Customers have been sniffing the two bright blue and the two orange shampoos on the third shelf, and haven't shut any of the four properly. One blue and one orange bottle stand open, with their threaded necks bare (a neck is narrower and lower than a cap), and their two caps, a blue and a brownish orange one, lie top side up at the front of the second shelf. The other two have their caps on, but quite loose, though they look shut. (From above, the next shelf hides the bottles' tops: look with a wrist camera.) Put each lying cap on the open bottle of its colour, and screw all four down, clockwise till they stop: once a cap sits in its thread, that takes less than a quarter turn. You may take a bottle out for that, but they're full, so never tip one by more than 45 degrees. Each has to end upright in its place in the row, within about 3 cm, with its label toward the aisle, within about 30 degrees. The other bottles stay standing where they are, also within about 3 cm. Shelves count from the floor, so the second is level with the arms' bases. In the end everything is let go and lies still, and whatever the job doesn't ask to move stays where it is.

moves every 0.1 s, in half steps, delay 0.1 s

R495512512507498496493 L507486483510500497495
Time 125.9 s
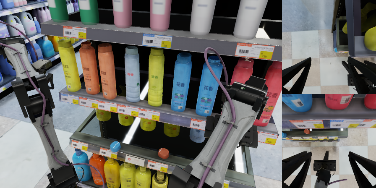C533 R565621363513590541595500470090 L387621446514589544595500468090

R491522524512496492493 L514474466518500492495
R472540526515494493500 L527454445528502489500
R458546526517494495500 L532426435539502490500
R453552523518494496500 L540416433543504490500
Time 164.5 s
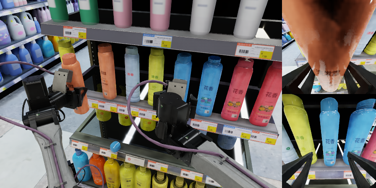C533 R530597393532500595595499468084 L440600411536514592593496465059

L477448566513486508490
L481452579513482508490
L488458562514486506490
L497460564514488504490
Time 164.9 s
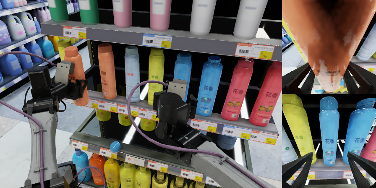C533 R530597393532500595595499468084 L439598421534516593594498466059

L504456566518488503490
L510452551520492502490
L517450553519496500490
L511452553519496500490
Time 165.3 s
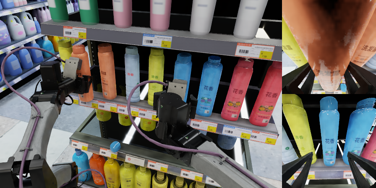C533 R530597393532500595595499468084 L441600432532519593595498468059

L511452553517496501490
L511464543515498500490
L509474529513498500490
L506482519511498501490
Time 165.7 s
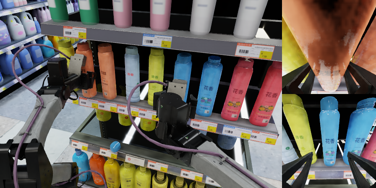C533 R530597393532500595595499468084 L443600440530519594595499470059

L507488517508500499490
L507492515508500499490
L506498513506502500490
L506502513
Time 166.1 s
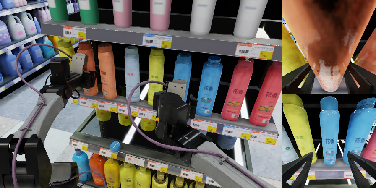C533 R530597393532500595595499468084 L444600442529518594595500470059

L506506511
L508508512
L508508512
L507510510
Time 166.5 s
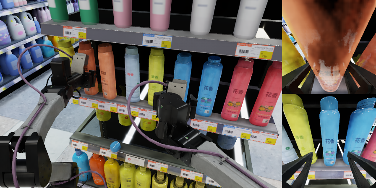C533 R530597393532500595595499468084 L444600444530516594595500470059

L506510506
L505510503
L505510503
L505510503
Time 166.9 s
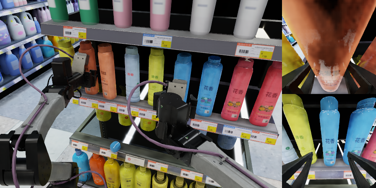C533 R530597393532500595595499468084 L444600444530515594595500470059

L505510503
L503510501
L503510501
L503510501
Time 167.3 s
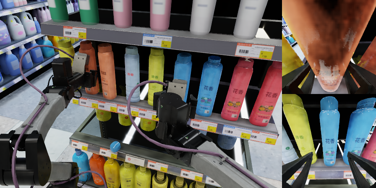C533 R530597393532500595595499468084 L445600445530514594595501470059

L500510500
L500510500
L500508500
L500510500
L500508500
L500508500
L500508500
L500508500
L500508500
L500508500
L500508500
L500508500
L500508500
L500508500
L500508500
L500508500
R504494520503500503500 L500508500496500499527
R506488540506498506500 L500508500496500499527
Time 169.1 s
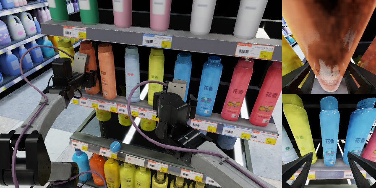C533 R530597393532500595595499468084 L445600445530514594595501470060

R512488557506498506500 L500508500496500499523
R507490567506494506500 L500506500
R507482567508492506500 L494522475489502499500
R509474567511490507500 L487538452483502499500
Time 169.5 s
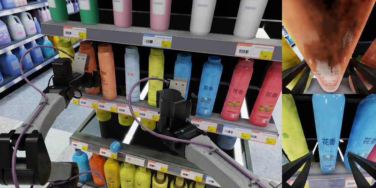C533 R534602402535504594594496465084 L445601445530515594595500470084

R505466549513490508500 L483528426485504499500
R498468534513492507500 L478512411491504499500
R493472523511492507500 L482498411496506499500
R494472514510496505500 L492504435496506499500
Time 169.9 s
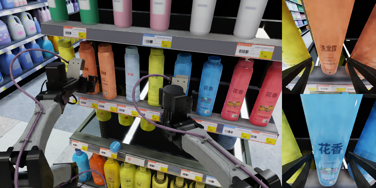C533 R536604410534505594594495467084 L441602435529518594596498471084

R497468509510498505500 L496510449496508499500
R497464505511498507500 L499508456496508499500
R497462503513498507500 L493506458498504501500
R499464503513498507500 L498500461
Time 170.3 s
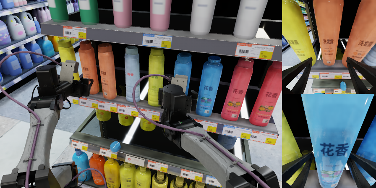C533 R536605411533506594594495467084 L439601426530517594595498470084

R496466501511498507500 L500498466
R498470501510498505500 L500500473
R498478501506500505500 L500498475501506502500
R500492500 L503492478503506501500
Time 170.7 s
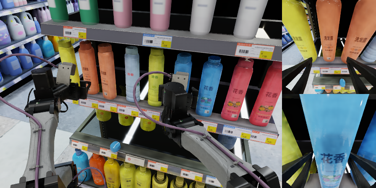C533 R536601412532502595595499468084 L438601422530517594595497470084

L502486479505504503500
R500506500 L498484482508502504500
R500506500 L496482482508500504500
R500506500 L500484485508502504500
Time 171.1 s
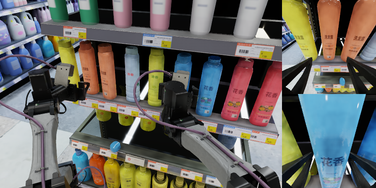C533 R536599412532501595595500468084 L437601420530517594595498470084

R500506500 L503488489505502503500
R500506500 L503490491505502503500
R500506500 L503490491
R500504500 L503490491
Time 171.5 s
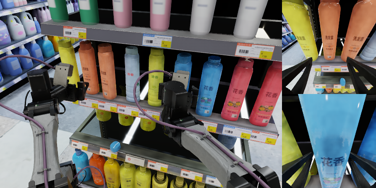C533 R536599412532501595595500468084 L436600420530516594595498470084

R498504501 L504490492
L502492493
L501494496
L501496497
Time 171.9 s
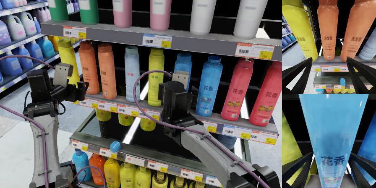C533 R536600412532502595595499468084 L437599419530514594595499470084

hold
hold
R500498500502500499460 L510502486494500502500
R502498499502500499460 L519506473488500502500
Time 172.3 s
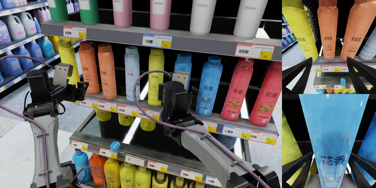C533 R536600412532502595595499468076 L437599418530514594595499470084

R502498499502500499460 L536508455483502505500
R500498500502498499460 L549512442479504507500
R497500499502498499460 L535520453479500507500
R497494497499498498460 L521522462482496508500
